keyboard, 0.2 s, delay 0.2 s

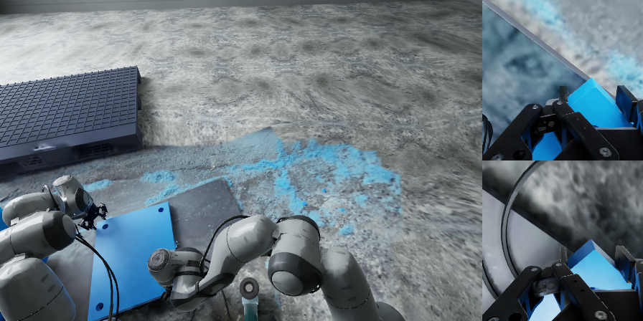R -289 1083 278, -4 100 2, -44 0 -90, 53. L -755 1093 579, 3 100 -7, 44 5 90, 55. Camera 1133, -2 73 68, 100 2 0

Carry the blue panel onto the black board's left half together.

R> f1 s1 x36 L> f1 x37
